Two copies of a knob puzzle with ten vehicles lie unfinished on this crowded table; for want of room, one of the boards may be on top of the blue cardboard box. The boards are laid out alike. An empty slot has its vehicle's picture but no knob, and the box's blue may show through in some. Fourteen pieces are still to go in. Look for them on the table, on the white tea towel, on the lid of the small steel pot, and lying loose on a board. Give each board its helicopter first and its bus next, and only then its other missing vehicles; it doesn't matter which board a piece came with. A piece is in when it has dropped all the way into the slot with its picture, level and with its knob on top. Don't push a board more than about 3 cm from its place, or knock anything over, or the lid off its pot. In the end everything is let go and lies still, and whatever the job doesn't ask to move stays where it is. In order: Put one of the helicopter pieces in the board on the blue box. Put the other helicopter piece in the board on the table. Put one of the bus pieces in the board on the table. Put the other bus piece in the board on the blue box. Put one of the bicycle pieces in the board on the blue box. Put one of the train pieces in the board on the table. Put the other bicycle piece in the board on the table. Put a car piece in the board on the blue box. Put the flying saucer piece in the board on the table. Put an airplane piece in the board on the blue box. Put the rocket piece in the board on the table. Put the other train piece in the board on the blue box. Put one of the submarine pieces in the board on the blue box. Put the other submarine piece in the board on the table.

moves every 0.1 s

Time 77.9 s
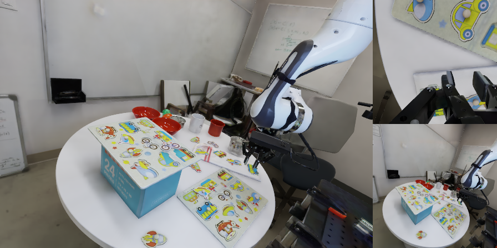C525 R596603405500600502407500538031e603441350

R528507528497500500500
R524506524497500500500
R526509526497500500500
R528511527496500500500
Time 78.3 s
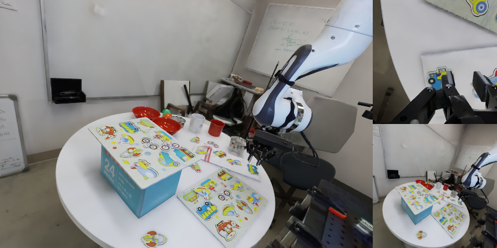C525 R604604413501600502408500538031e606444354

R524510524496499501500
R522515522497499501500
R518518518497499501500
R513520514497499501500
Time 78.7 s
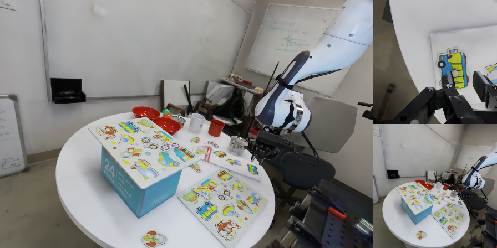C525 R611608420501600502408500538031e610448358

R509520511497499501500
R504515507497499501500
R501514504497500501500
R499512502497500501500
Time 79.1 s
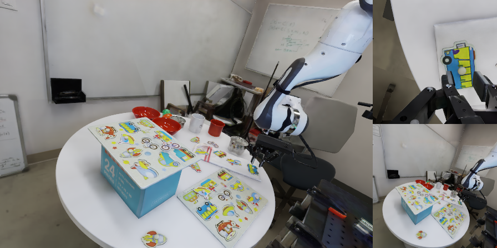C525 R613612422502600502407501538031e610452361

R498511500497500502500
R498511500497500502500
R498511500497500502500
R499511500
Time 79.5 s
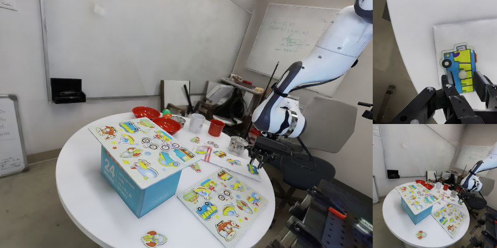C525 R613615422502600501408501538031e610455362

R499509500
R499507500
R499504501
R499502501
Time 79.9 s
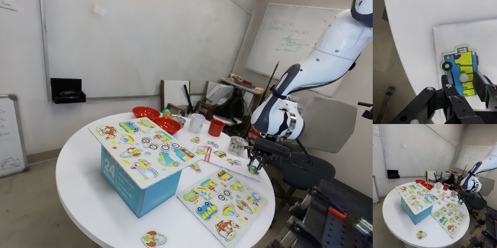C525 R613617422501600501408501538031e610456363

hold
hold
hold
hold
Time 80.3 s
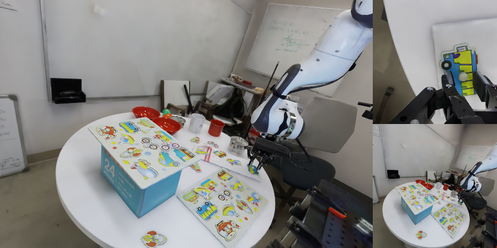C525 R613617422501600500407500538031e611456364

hold
hold
hold
hold
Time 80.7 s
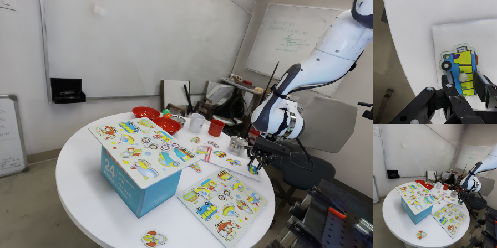C525 R613617422500600499407500538031e611456364

hold
hold
hold
hold
R500500499
R500501499
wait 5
R500500500501500500470
R500500500501500500470
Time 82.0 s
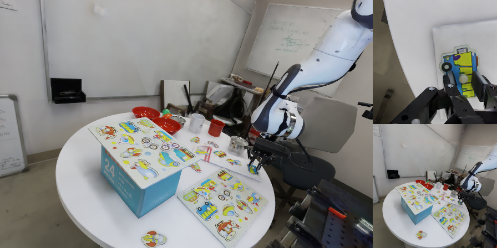C525 R613617422500600499407500538022e611456364

R500500500501500500473
R500500500501500500483
R500500500501500500490
R501500500501500500490
R501500500501500500490
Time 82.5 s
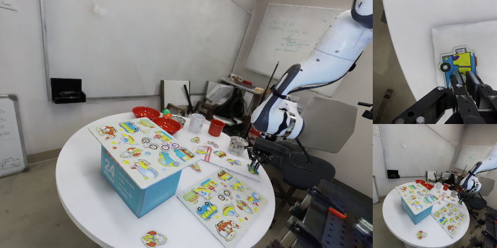C525 R613617422500600499407500538011e611456364

hold
hold
hold
hold
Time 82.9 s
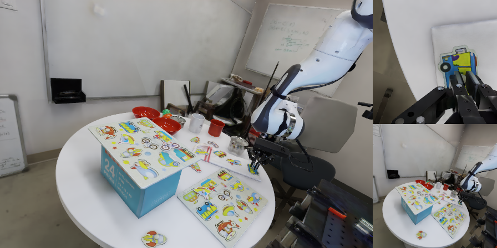C525 R613617422500600500407500538011e611456364

R501493500
R501487500
R495473498499497500490
R489460497499493500490
R471449491499490500490
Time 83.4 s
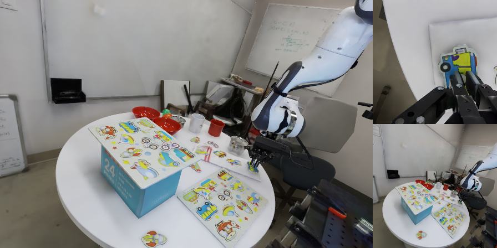C525 R611614423499600501406499535011e611454362

R456442485498488499490
R451447480497488499490
R452454478497490498490
R459461478497492498490
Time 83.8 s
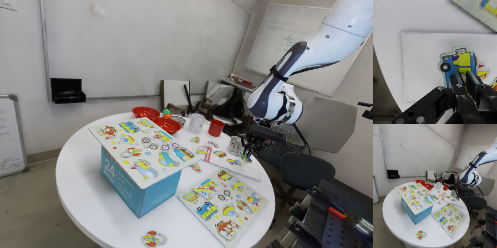C525 R595601421498600502403497522011e605444354

R476472482497495497490
R478475484497496497490
R476475485497495497490
R470473485497494497490
